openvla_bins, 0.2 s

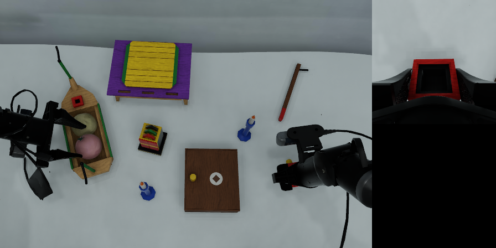R 252 121 740, -1 27 96, -99 13 -5, 62. L -252 39 748, 69 25 68, -3 95 -32, 64. Camera 791, 0 -36 -93

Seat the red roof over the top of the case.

122 118 122 147 125 119 53 149 117 118 146 133 148 151
